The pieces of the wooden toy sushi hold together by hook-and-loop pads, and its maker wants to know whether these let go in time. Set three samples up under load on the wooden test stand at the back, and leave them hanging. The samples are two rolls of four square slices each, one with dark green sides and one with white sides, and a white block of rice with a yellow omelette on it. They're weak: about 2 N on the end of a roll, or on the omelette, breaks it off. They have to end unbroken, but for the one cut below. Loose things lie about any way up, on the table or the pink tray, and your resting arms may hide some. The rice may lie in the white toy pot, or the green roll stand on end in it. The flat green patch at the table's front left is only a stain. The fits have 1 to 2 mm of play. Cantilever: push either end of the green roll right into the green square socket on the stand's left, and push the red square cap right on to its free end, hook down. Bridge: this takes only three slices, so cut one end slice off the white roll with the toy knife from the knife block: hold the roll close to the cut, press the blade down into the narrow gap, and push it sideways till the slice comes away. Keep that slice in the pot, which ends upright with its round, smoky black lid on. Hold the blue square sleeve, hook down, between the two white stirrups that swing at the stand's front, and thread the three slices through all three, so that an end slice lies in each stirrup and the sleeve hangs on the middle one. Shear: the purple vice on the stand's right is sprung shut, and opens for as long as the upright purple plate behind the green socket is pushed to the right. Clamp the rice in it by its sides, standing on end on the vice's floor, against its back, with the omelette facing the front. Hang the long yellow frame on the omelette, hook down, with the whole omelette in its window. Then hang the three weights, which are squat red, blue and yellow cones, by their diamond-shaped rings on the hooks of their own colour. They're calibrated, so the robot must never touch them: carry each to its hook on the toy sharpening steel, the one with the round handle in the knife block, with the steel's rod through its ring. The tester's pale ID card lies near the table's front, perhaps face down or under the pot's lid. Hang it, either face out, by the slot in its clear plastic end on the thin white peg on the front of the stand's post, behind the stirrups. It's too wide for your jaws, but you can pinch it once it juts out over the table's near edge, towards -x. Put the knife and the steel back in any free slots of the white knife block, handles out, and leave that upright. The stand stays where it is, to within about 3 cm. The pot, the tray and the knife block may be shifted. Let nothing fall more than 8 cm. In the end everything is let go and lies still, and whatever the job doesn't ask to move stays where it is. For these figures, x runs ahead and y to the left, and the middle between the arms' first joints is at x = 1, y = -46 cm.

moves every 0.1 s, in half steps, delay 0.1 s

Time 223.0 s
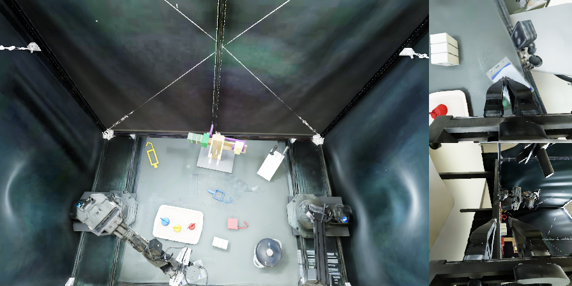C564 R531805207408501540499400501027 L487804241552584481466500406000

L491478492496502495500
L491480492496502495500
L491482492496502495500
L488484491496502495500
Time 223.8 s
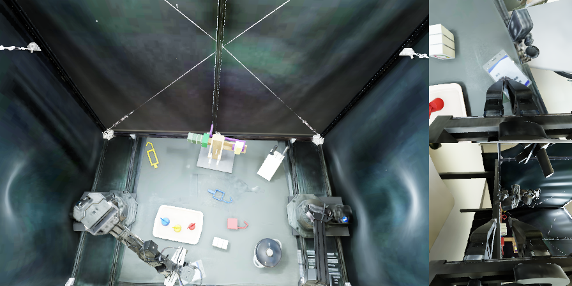C564 R531805207408501540499400501027 L482805241552584481465501406000

L504480492
L504480492496502495500
L504480492496502495500
L504478492496502495500
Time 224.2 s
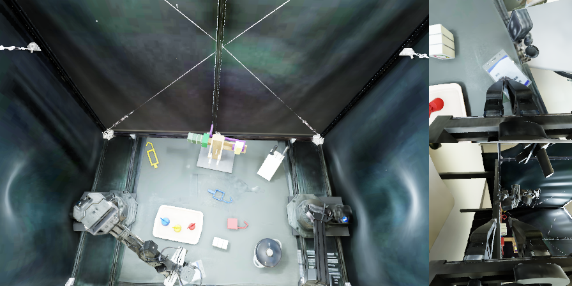C564 R531805207408501540499400501027 L482805241552584481465501406000

L504478492
L504478492
L504478492
L504478492
L504478492
L504486495
L502490496
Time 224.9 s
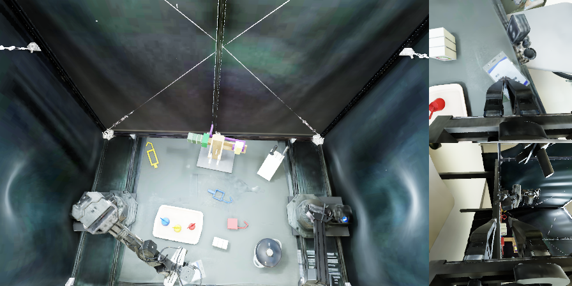C564 R531805207408501540499400501027 L483803241553583480465500406000

L502496496
L502496499
L502496499
L502496499
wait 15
L500510500
L498518497
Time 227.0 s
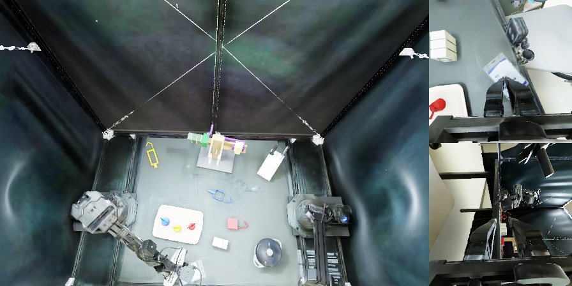C564 R531805207408501540499400501027 L483802240553582479464500407000

L497520500
L494524499
L496526501
L497528502
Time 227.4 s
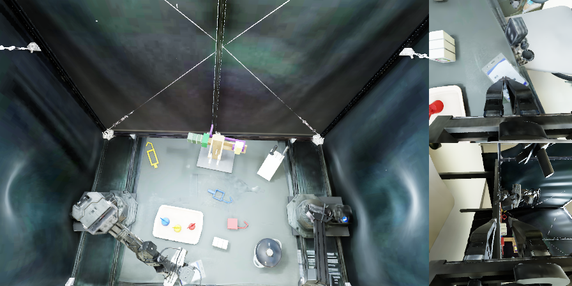C564 R531805207408501540499400501027 L483803240554581479464499407000

L497528502
L497526502
L497524502
L495520504
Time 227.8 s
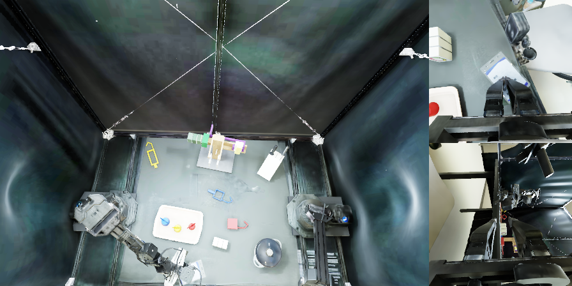C564 R531805207408501540499400501027 L483806239554581478464499407000

L495518504
L494518505
L494518505
L494518505
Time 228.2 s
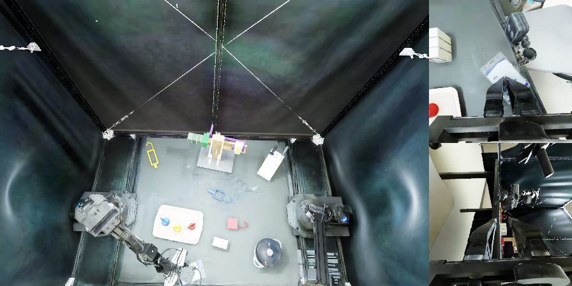C564 R531805207408501540499400501027 L483806239554581478463499407000

L494518505
L494518505
L494518505
L494518505
L494518505
L494516505
L494516505
L494518505
L494518505
L494516505
L494516505
L494518505
L494518505
L494516505
L494516505
L494518505
L494518505
L494516505
L494516505
L494518505
L494518505
L494516505
L494516505
L494518505
L494518505
L494516505
L494516505
L494518505
L494518505
L494516505
L494516505
L494518505
L494518505
L494516505
L494516505
L504518509
L515518513
L525518516
L533516523
L535516526502494503500
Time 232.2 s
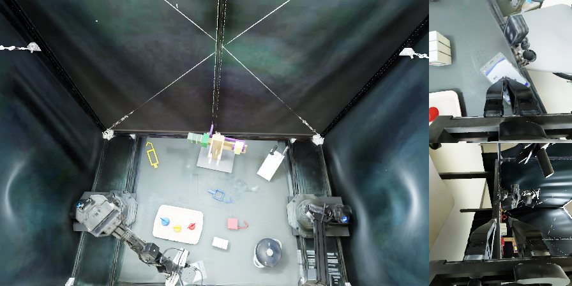C564 R531805207408501540499400501027 L485806239554581477461499408000

L539516531502492503500
L539518531501492504500
L543516530501492504500
L543516527501492504500
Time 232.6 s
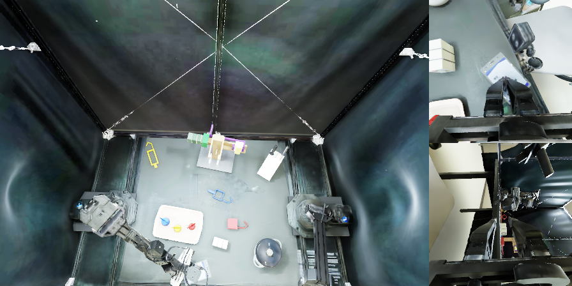C564 R531805207408501540499400501027 L491806240554581477461500408000

L544516524501492504500
L545516523501492504500
L545518523501492504500
L544518522501492504500
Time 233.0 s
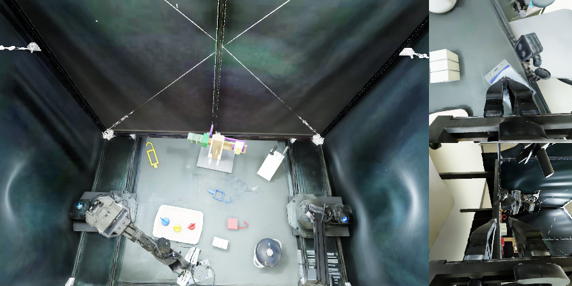C564 R531805207408501540499400501027 L497806241554581477461500408000

L546518520501492504500
L544518522501492504500
L543518520501494504500
L544518522501494504500
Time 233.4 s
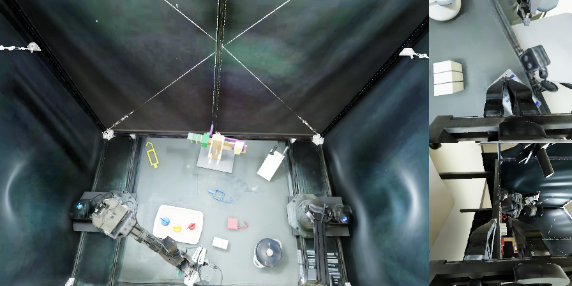C564 R531805207408501540499400501027 L504806241555581477461499408000

L546518520502492506500
L544516522502492506500
L544518522501494504500
L546514520500494503500
